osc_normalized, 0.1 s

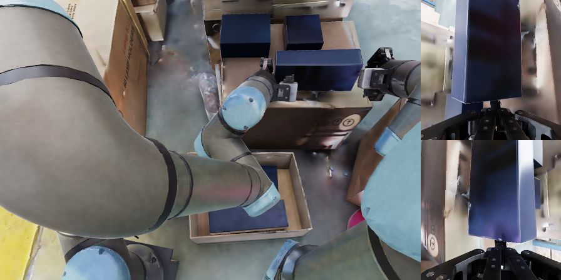R 596 -264 446, 66 20 -72, 72 8 69, 2. L 574 -23 424, 76 -16 -63, -65 -7 -76, 0. Camera 81 -4 1058, 39 16 -91, 18 -98 -9

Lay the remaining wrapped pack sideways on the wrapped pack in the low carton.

[-0.098, 0.038, 0.009, -0.012, 0.115, 0.010, 0.95, -0.112, 0.037, 0.014, -0.012, 0.118, 0.008, 1.00]
